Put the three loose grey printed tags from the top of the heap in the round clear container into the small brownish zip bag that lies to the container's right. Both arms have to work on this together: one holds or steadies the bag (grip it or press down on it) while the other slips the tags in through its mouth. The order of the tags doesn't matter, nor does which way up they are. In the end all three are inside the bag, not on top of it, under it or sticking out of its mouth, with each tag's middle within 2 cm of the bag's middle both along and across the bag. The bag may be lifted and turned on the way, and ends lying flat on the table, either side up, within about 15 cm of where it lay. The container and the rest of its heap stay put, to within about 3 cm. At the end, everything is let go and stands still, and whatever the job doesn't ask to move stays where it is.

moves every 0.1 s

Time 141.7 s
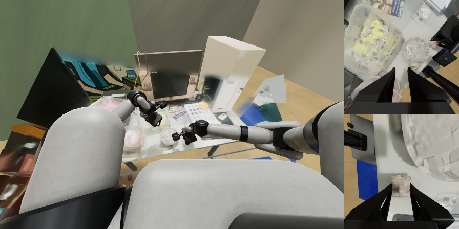C547 R527657331491600498471499596041e596569286 L480620343520595523576500435027e425578274

L500499500500500500495
hold
hold
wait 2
R502487501500500508500
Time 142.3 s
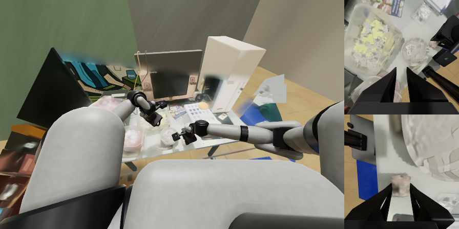C547 R526656331489599498470499596041e597569285 L480621343520595523576500435023e425578274

R504474502499501517500
R511468506499503520500
R515471506500504519500
R511474501499503519500 L501498500500508502500
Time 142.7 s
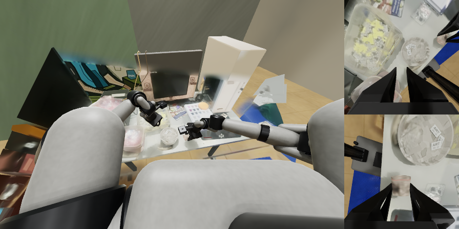C547 R528645333462592498474491596041e608564277 L481621342521595522574499433023e425575275

R510475500498502520500 L502498500499517503500
R511475503499502520500 L497492504501520505500e482427513
R511475503499503519500 L494488510503519505500
R510477502499503519500 L496492509503519505500
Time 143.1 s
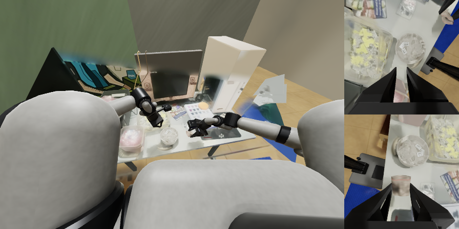C547 R531634333437578498479486597041e614560270 L483622341522596515552501415023e420554279

R510478504499502520500 L501495507502519504500
R512480505499503520500 L505496506501519504500
R514483505498504519500 L505496507501519504500
R511482505499503519500 L509497507501520504500
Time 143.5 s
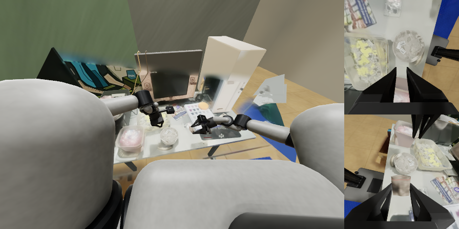C547 R533625335417556499486481597041e617560266 L485623342520598509526503403023e421545282

R511482506499503519500 L510498506501520503500
R511484505499502520500 L511499506501520503500
R511485504498502520500 L511500506501520503500
R510486504498503520500 L512502506501520503500
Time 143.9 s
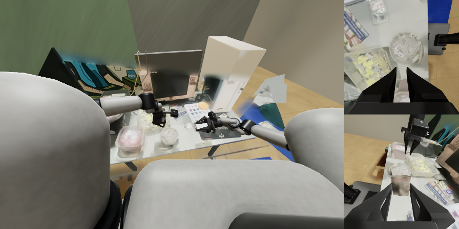C547 R538619336405531501495479598041e616565264 L489625343518598503497504400023e425541285

R506483504499502521500 L512502505501520503500
R506485505499502521500 L512504505500520503500
R506486506499502521500 L512504505500520503500
R506486505500502521500 L512505505500520503500
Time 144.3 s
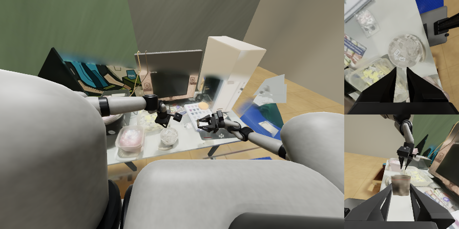C547 R540613337400502503502480598041e613574263 L494628344514599498468503405023e428541288

R506486505500503521500 L511505503500520503500
R506487504499503521500 L510507503501520504500
R505489504499502521500 L510507503501520504500
R505489504500502521500 L510508503500520503500
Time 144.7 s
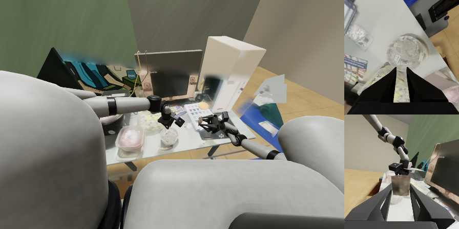C547 R542609339404474505510483598041e607583261 L498632344508600495442501419023e432542292

R504489504500503521500 L509508504500520503500
R504490503499503521500 L506509503500519503500
R504491503499503521500 L506510502500520503500
R504492503500503519500 L504509501500519503500
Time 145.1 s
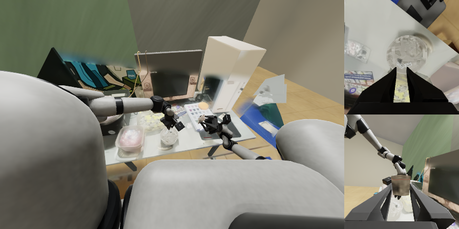C547 R543605339415448508517487598041e600593260 L500636344502600494421498439023e436544295

R503493502500502517500 L503509500499516502500
R503494502499502514500 L503507500499512502500
R502497502499501508500 L502506501500506501500
R502499502 L503506500
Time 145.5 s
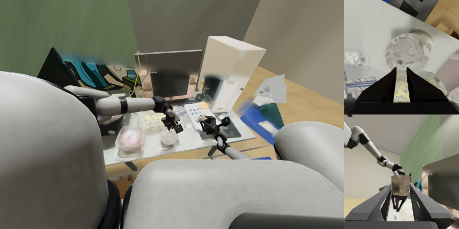C547 R543604339424436509520490598041e594597259 L500639345498600494413495450023e439546297

R504498503 L501508499
R504498503 L501509499
R504498502e497502496 L502505499
R504498502e497502496 L503501499
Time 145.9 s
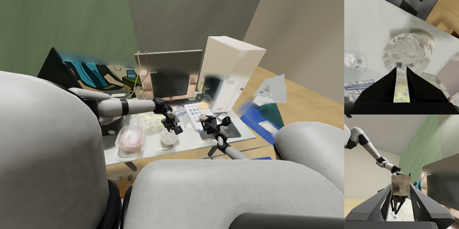C547 R545603340424435510521490597041e594598259 L499641344497600493413495450023e439547297

L503500500
R498499499 L503499500
R498499499 L502499500
R498499499 L502500500
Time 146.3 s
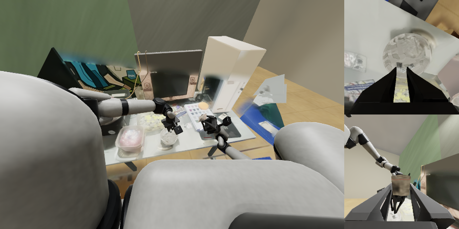C547 R545604340424435510522490597041e594598258 L500641344498600494413495450023e439547297

R499499500
hold
R500498500
R500498500
R500498500
R500498500
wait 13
L500501501
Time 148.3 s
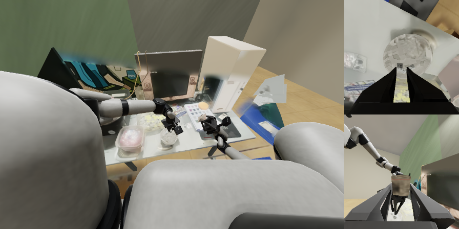C547 R544604340424435510521490597042e593599258 L500641344498600493413495450023e439547297

L501504503
L501503502
L501503501
L501503503
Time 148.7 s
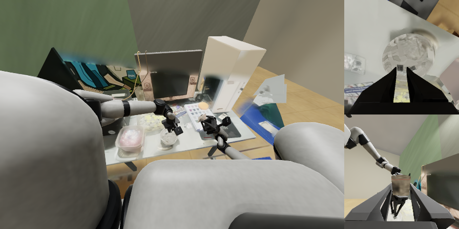C547 R544604340424435510521490597042e593599258 L500644344498600493413495451023e440549297

L500503502
L500503502
L500504502
L500505502
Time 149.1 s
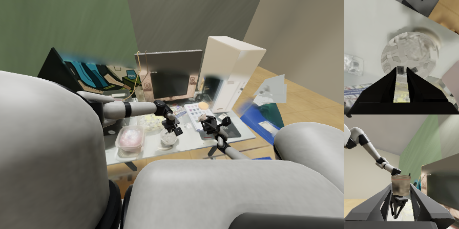C547 R544604340424435510521490597042e593599258 L500646345498600493413495451023e441550298

hold
hold
L500500500
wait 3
L500500500
L501500500
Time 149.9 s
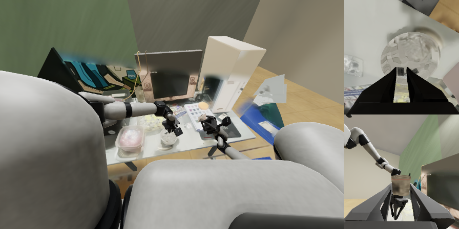C547 R544604340424435510521490597042e593599258 L500647345498600493413495451023e441551298

L501501500
hold
hold
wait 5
L500499500499500500495
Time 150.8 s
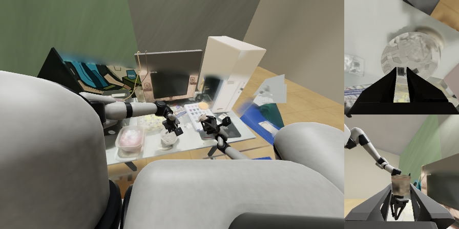C547 R544604340424435510521490597042e593599258 L501647346498600494413496451022e441551298

L500499500499500500495
L499500498499500500495
L499499498500500500495
L499499498500500500495
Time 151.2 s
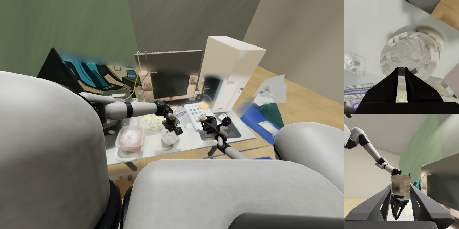C547 R544604340424435510521490597042e593599258 L501647346499600494413496450015e442551298

L500499498499500500495
L500500498499500500495
L501499498500500500495
L500499498500500500509
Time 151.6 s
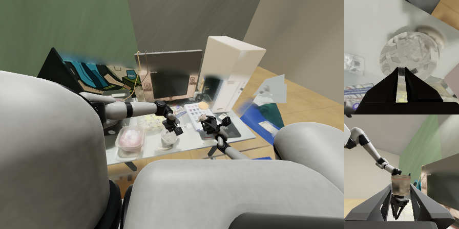C547 R544604340424435510521490597042e593599258 L501647346499600494413496450015e442551298

hold
hold
hold
L500491500
L500484500
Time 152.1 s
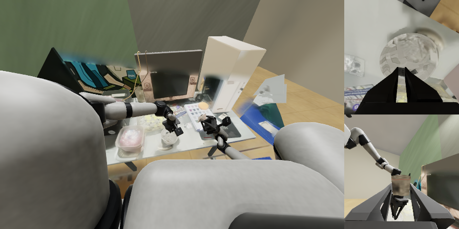C547 R544604340424435510521490597042e593599258 L501646344499600492413495451015e441550297

L501470503498495495500
L502459508498490489500
L504452510498487486500
L508451507499487486500
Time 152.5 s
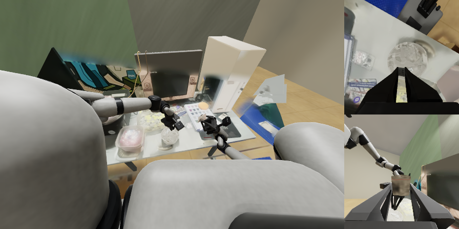C547 R544604340424435510521490597042e593599258 L504634342516598486420504440015e435546294

L516452504498488486500
L519453504498488486500
L522454504498488486500
L524456502498488486500
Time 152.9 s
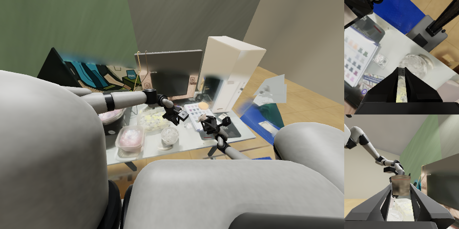C547 R544604340424435510521490597042e593599258 L512618341538591484434514426015e431541291

L527458501498488485500
L529459501498488485500
L531462500498488486500
L532463499498488486500
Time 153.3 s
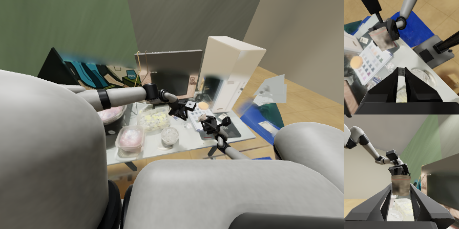C547 R544604340424435510521490597042e593599258 L525604339558581487451522415015e429540289

L534466497497488485500
L534468497497488485500
L534473497497489486500
L534475497498490487500
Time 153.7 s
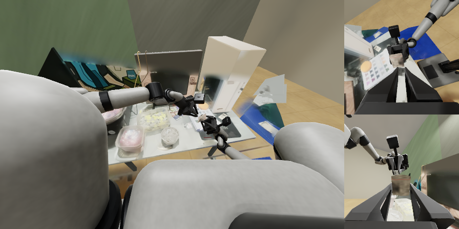C547 R544604340424435510521490597042e593599258 L538594337574567494471524407015e429543290

L526480498499493491500
L526483498498493491500
L525485501498492490500e507520505
L526486498498493490500e507522504
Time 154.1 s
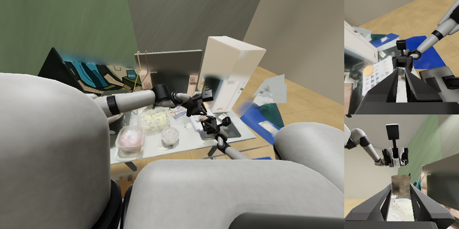C547 R544604340424435510521490597042e593599258 L547590335582557500484523404015e431549291

L516490498499496494500
L512495501500496494500
L512497503500494492500
L513498501499494491500
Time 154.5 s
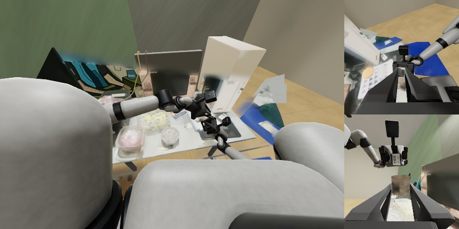C547 R544604340424435510521490597042e593599258 L552591335587550506494521403015e432555291

L512496501499496492500
L508494501500498495500
L503496503
L499498505
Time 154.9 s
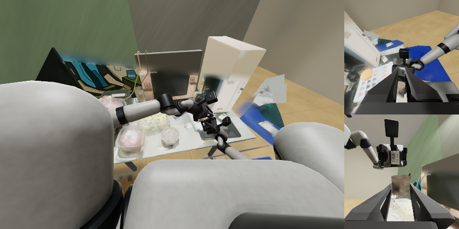C547 R544604340424435510521490597042e593599258 L554591334589545507498520402015e433559291

L497499504
L496502505
L496500505
L498498505
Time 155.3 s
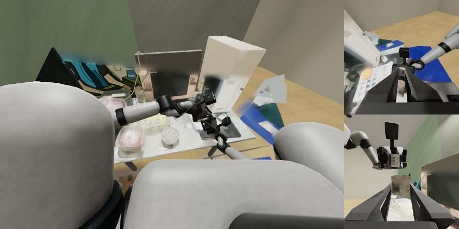C547 R544604340424435510521490597042e593599258 L554592334589544508498520402015e432560290

L499496504
L500495504
L500496504
L500496504
L500496503
L500496502
L500497501
L500498501
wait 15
L498502501
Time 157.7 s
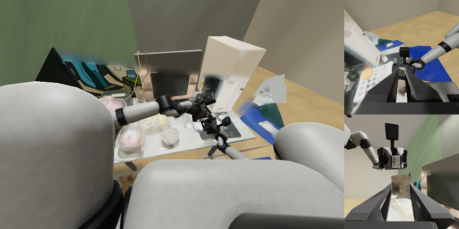C547 R544604340424435510521490597042e593599258 L553592335589544507498521402015e432560290

L496505503
L495508503
L494508503
L496507502
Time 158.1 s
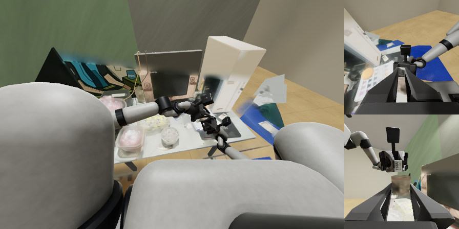C547 R544604340424435510521490597042e593599258 L552594336589544507498522402015e432560290

L496506501
L496506500
L496506500
L496506500
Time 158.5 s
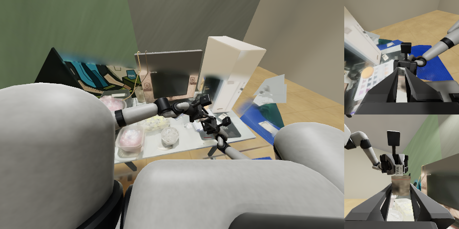C547 R544604340424435510521490597042e593599258 L551596337589544508498522402015e432560289

L497505500
L498504499
L498503499
L499502499
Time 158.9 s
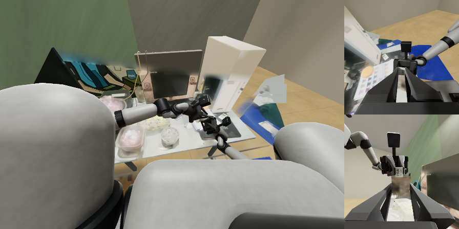C547 R544604340424435510521490597042e593599258 L550597337589544508498521402015e431561289

L499501499
L500501499
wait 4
L500500499500500500514
L500500499500500500509
hold
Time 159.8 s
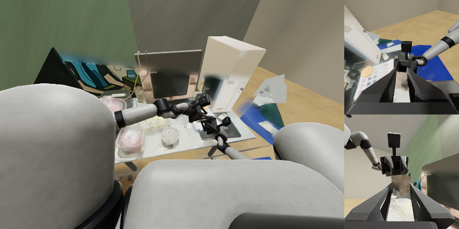C547 R544604340424435510521490597042e593599258 L550597337589544508498521402024e431561289

hold
hold
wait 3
L488495500496494505500
L476492499491488509500
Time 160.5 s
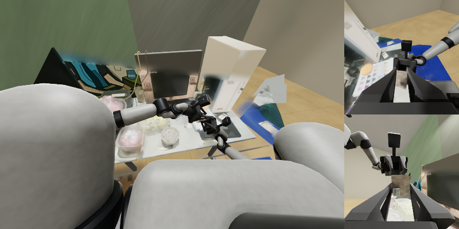C547 R544604340424435510521490597042e593599258 L547597337587548510502516401024e430559288

L465494501490486512500
L463496503491487512500
L462500505491487512500
L463503505491486512500
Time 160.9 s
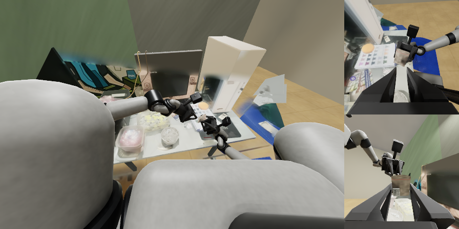C547 R544604340424435510521490597042e593599258 L533598338575564517520503402024e425550285

L464508504490486511500
L466509505490487511500
L467513506490487512500
L467514507491487512500
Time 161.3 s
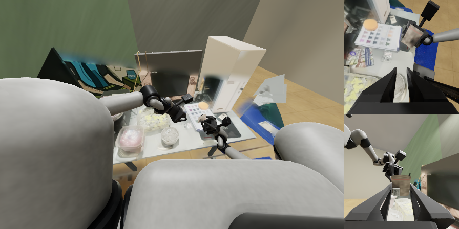C547 R544604340424435510521490597042e593599258 L519604339560577519538494408024e423546284

L469517507491486511500
L471518506490486511500
L473520506490487511500e508500509
L476521506490488511500
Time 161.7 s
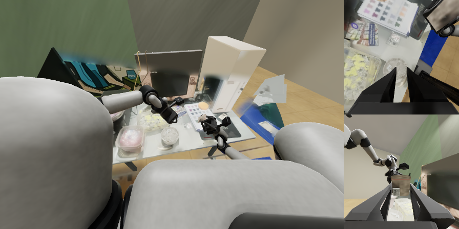C547 R544604340424435510521490597042e593599258 L506613342543588519557490419024e425547286

L478522506490488511500
L480525503490487511500
L483527502490487511500
L486530500489488510500
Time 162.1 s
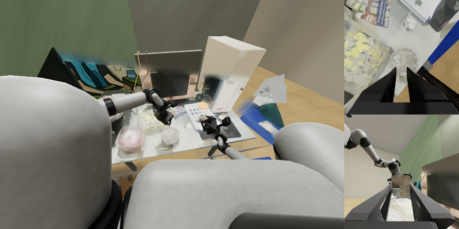C547 R544604340424435510521490597042e593599258 L496625344524596512574490433024e430549291

L495519498492494506500e518476516
L497508506496494506500
L499503515497492506500
L498510507496493507500
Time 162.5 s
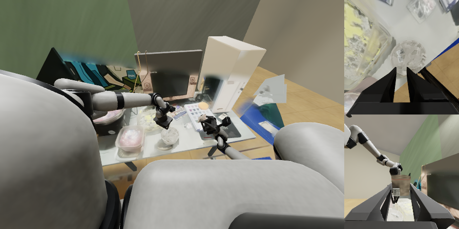C547 R544604340424435510521490597042e593599258 L492634344514599503582491443024e440540297

L502509505496493506500
L504505506496493506500
L505501508497494505500
L506501506497496504500
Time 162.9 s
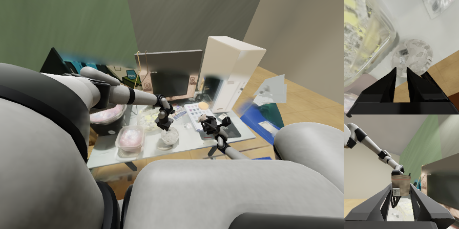C547 R544604340424435510521490597042e593599258 L492639344506600497588493452024e451536302

L504499504499498503500
L503500501e516489504
L503501502e514489503
L504501504
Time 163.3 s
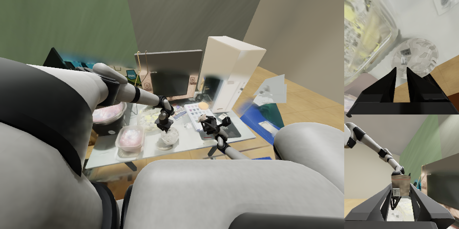C547 R544604340424435510521490597042e593599258 L491641343502600496588496453024e456534303

L506502503
L505500502
L504499501e508494501
L503499500e507494501
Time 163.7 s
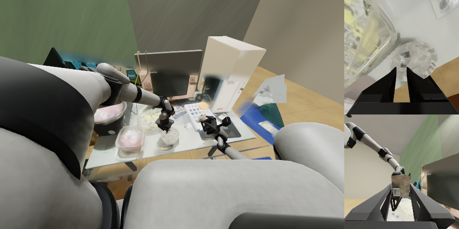C547 R544604340424435510521490597042e593599258 L492643344503600496588496453024e457534304

L503497501
L504495504
L504495503
L502496502
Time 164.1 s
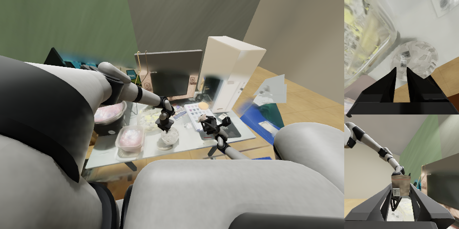C547 R544604340424435510521490597042e593599258 L492642344503600497588496453024e458533304

L501498500
hold
hold
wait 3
L502501501499500499500
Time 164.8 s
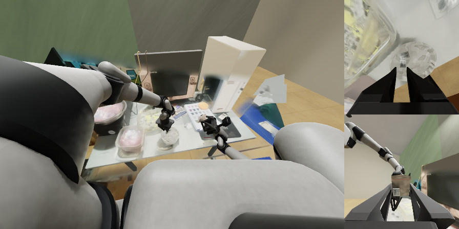C547 R544604340424435510521490597042e593599258 L493642345504600497588495453024e459533304

L503503502498500498500
L502506501497500499500
L502507498496500499500e512501503
L503509496496500499500e512501503
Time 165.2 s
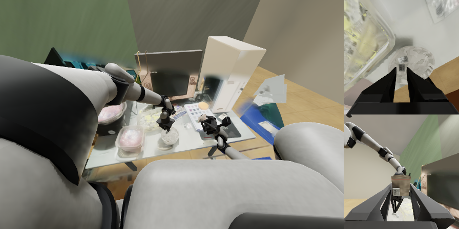C547 R544604340424435510521490597042e593599258 L494644345506600494588492454024e461534305

L502508497497500499500
L501505501
L500503498
L499503496
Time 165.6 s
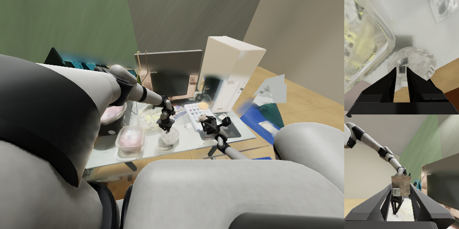C547 R544604340424435510521490597042e593599258 L494645346507599493589490455024e463535305

L499502497
L499502497
L499502497
L499501497
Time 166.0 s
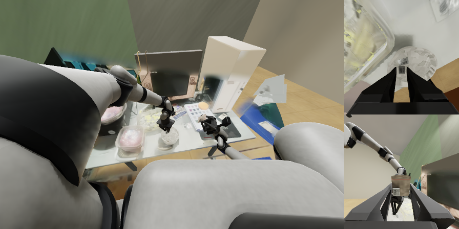C547 R544604340424435510521490597042e593599258 L494646346507599492589490455024e463535305

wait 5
L500499500
L501500499
L501501500
L501502500
hold
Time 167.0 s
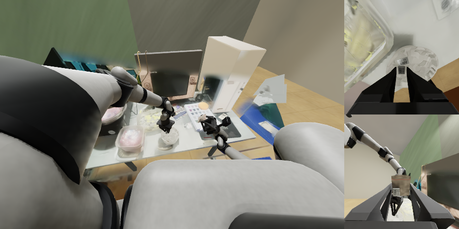C547 R544604340424435510521490597042e593599258 L494647345507599492588490454024e463536305

hold
hold
Le505496500
Le505496500
hold
